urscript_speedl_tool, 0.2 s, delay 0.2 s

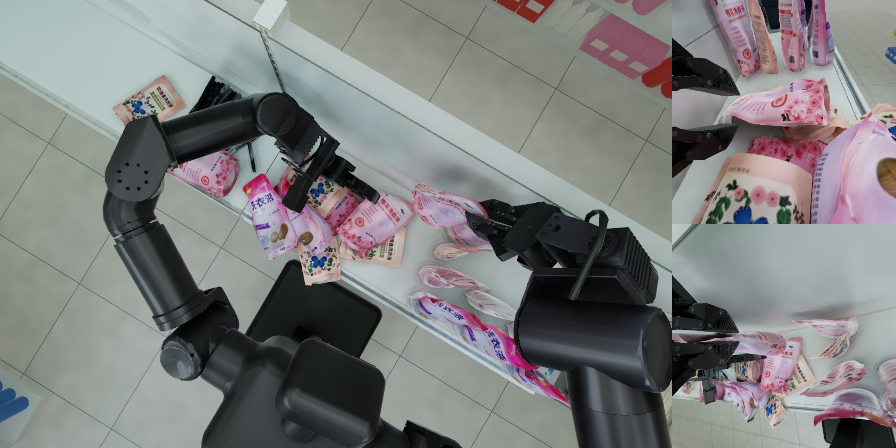R 241 630 65, -29 90 33, -65 7 -76, 10. L 84 912 141, 64 69 -33, -56 71 42, 38. Camera 989, 0 100 8, 100 0 0

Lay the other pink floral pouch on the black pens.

speedl(in_tool([0.000, 0.000, 0.000, 0.00, 0.00, 0.00]), a=5) # right
rq_move(255) # right
speedl(in_tool([0.000, 0.001, 0.054, 0.00, 0.00, 0.00]), a=5) # left
rq_move(160) # left
